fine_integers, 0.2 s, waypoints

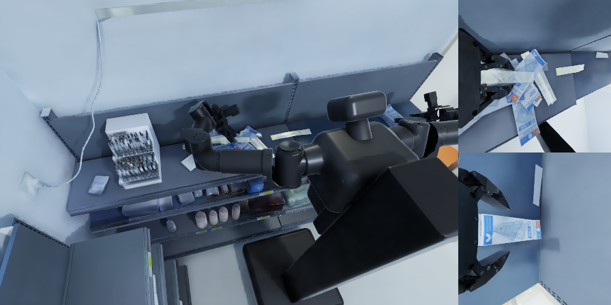R 361 -704 51, 68 4 -73, 5 -100 -1, 103. L 448 284 42, -8 -51 -86, -98 17 -1, 35. Camera -367 512 1027, 59 -14 -80, -23 -97 0
36054,-70418,5110,-28963,-681,-11413,10300,44843,28425,4226,17286,-20650,4883,3531

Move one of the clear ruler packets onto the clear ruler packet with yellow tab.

36069,-70315,6187,-28949,-672,-11393,10300,44535,28563,4723,17295,-20585,4786,1934
